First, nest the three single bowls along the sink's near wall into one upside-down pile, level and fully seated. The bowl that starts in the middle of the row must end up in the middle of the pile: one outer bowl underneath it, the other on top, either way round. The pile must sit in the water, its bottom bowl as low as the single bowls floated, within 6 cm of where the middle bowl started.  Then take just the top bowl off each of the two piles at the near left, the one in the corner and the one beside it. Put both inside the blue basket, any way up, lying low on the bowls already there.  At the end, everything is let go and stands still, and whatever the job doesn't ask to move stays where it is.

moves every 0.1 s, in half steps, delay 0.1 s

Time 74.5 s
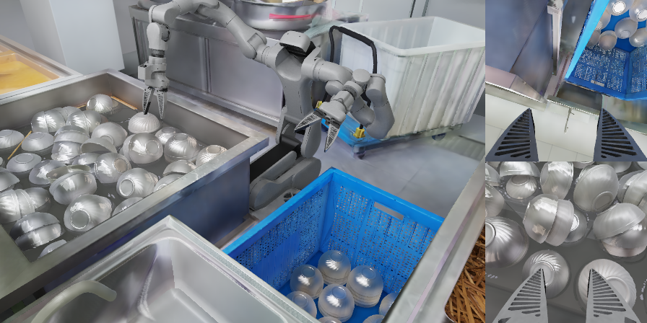C534 R405680597487595471410501544082e450591688 L558669527438538432578530445119e659690614

R567514476506498500500e514478485
R540510488e509486489
R514506498e504494496
hold
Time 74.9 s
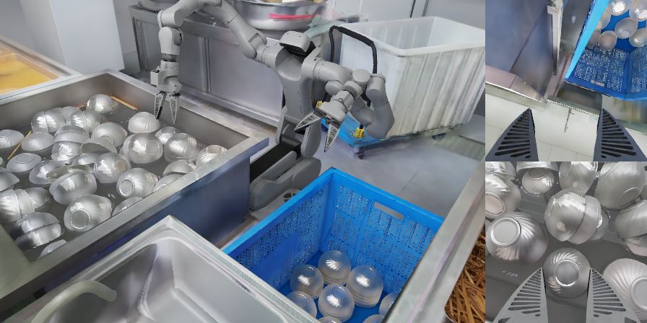C534 R417682592488596473410501543082e452587685 L558669527438538432578530445119e659690614

hold
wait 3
R497518503
R496536504
R497546505501502501500
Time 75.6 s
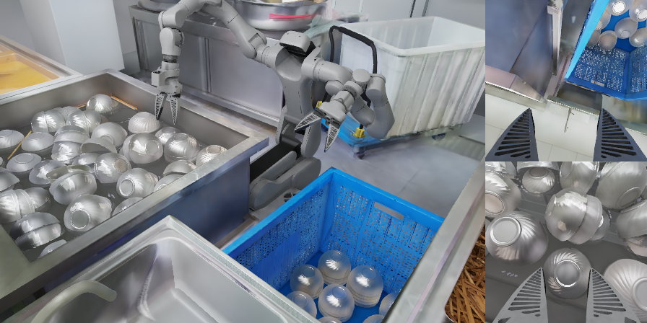C534 R417684592487596473410500543082e452587685 L558669527438538432578530445119e659690614

R498550504
R504546502e480530504
R503542503e477536507
R506528498
